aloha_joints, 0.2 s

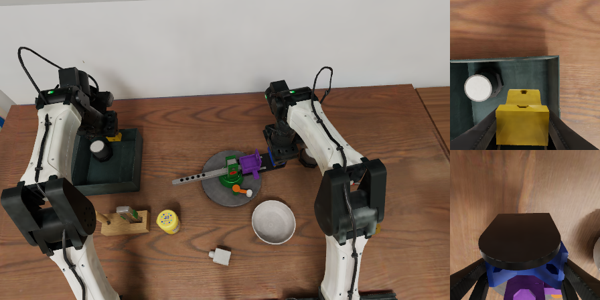R joints 10 124 110 -75 0 91, 418 -176 118, 0 1 -100, -99 -15 0, 60. L joints 9 130 124 -65 3 10, 510 320 154, 32 -1 -95, -3 -100 0, 36. Camera 55 -3 819, 48 -3 -88, -6 -100 -1
[0.161, 2.267, 2.156, -1.141, 0.060, 0.180, 0.40, 0.175, 2.172, 1.915, -1.308, -0.007, 1.590, 0.66]

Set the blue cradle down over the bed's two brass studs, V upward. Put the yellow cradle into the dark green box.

[0.162, 2.254, 2.087, -1.078, 0.056, 0.179, 0.27, 0.176, 2.172, 1.915, -1.308, -0.007, 1.590, 0.53]
